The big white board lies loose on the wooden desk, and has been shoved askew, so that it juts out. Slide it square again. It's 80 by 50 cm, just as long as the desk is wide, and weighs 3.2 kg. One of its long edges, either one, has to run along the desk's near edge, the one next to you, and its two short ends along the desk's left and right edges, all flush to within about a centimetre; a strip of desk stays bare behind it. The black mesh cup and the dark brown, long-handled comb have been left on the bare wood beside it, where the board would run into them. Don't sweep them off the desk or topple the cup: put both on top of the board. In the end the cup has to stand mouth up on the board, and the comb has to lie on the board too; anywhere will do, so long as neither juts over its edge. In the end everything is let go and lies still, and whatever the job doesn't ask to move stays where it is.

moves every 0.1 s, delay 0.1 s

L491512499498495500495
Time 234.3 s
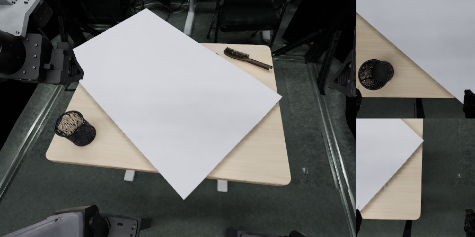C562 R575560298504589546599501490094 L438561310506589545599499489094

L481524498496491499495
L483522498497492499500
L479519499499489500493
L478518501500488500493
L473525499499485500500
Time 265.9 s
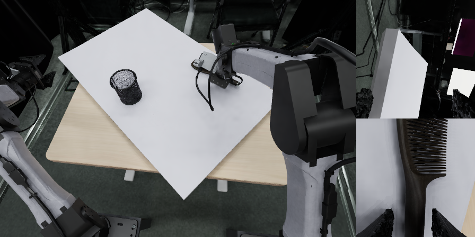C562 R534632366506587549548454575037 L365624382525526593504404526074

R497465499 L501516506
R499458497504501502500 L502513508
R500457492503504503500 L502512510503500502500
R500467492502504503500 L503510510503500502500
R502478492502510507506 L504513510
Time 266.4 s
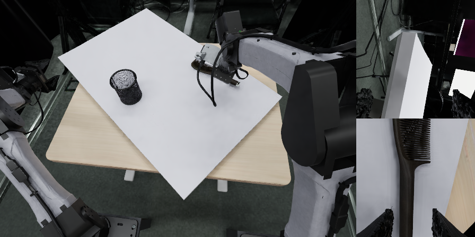C562 R535620363506587550550454574037 L364629383525526593504404526074

R504490491501515510506 L505514511
R506501487499520513507 L504512513
R508506484498523514505 L505512513
R508507483499524516507 L505511513
R510505484500525516505 L505510513
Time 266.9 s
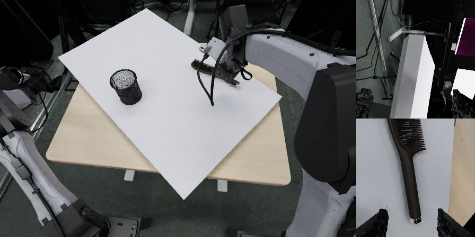C562 R536616357506587548567461563048 L365633386525526593506403525074

R511504485501525517506 L504508511
R512503489502526517500 L503507507
R512503491503526518507 L502506505
R510503492504526518505 L501507503
R509503493505525519507 L502506503
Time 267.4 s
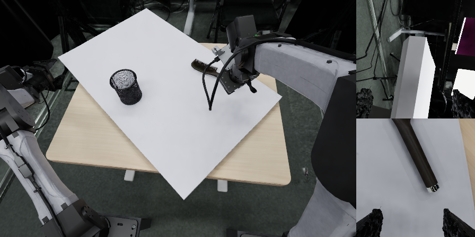C562 R541619347508590542587473541057 L366634388525526593506403525074

R508502494505525519505 L502507503
R507501495505525519507 L502506503
R507501496505525519500 L502503503
R507501495505525519506 L501500502
R508502494505525519500 L500497501
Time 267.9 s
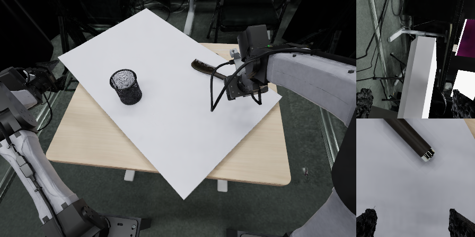C562 R545620340506591540599489511068 L367636389524526593504403526074

R508502494505525518507 L499497500
R507503494505525518505 L499498500
R507502495505525518506
R507503495505525518500
R508503495505525518507
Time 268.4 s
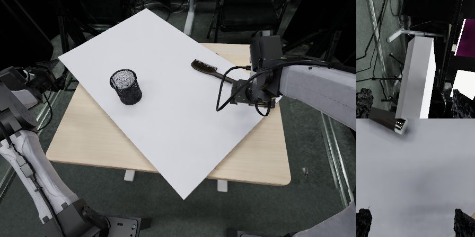C562 R550622332503592539598505481077 L367636389524525594505403525074

R508503494505525518505
R507503494505525518507
R507502495505524518505
R504501501505517514500
R503500503505515513505
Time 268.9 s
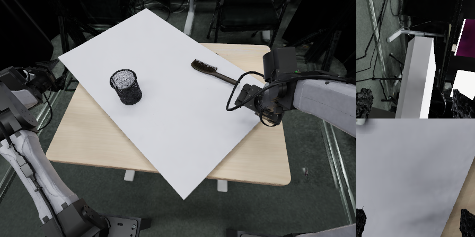C562 R554624325500592538585520452086 L367636389524525594505403525074

R502501503505514512505
R503502501504513511500
R503501501504512510500
R503500503505511509500
R503501502505510509500
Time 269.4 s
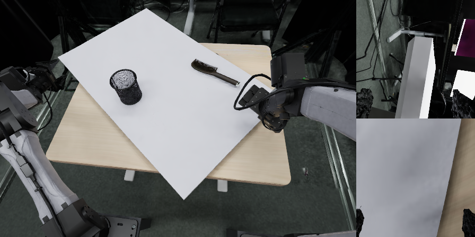C562 R556625322498592539574528439091 L367636389524525594505403525074

R503501502504510509500
R502501504504508508500
R501500507504505506500
R500500508505503505500
R499499508505502504500
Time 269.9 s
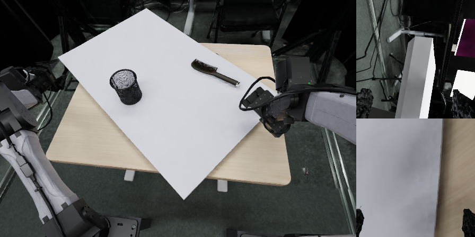C562 R557626320496592539566531432091 L367636389524525594505403525074

R499499508504501504500
R500499509504501504500
R500499508504500503500
R500501505
R499502502
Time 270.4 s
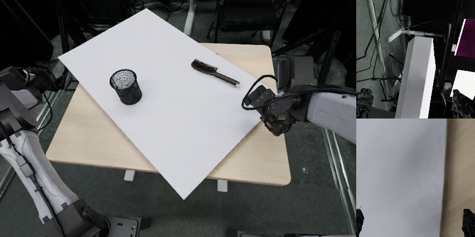C562 R557625322494590543564536432091 L367636389524525594505403525074

R499502500
hold
R500502499
R500502499
R500502499
R500502499
R500502499
R500502499
R500502499
R500502499
R500502499
R500502499
R500502499
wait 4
R501509498 L501500506
R502516498 L502501513
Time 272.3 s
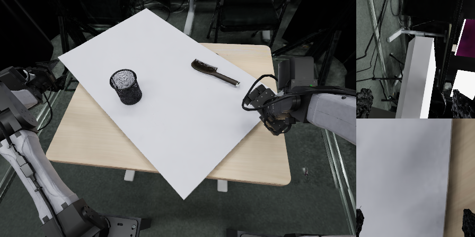C562 R557625322493590544564537433091 L367636389524525594505403525074

R501521499 L504503520500500500495
R501521502 L509514523498500499495
R500514507 L513528520495500496489
R499508510503500500500 L514535516493499494491
R496502513503500500500 L510534510493499494482
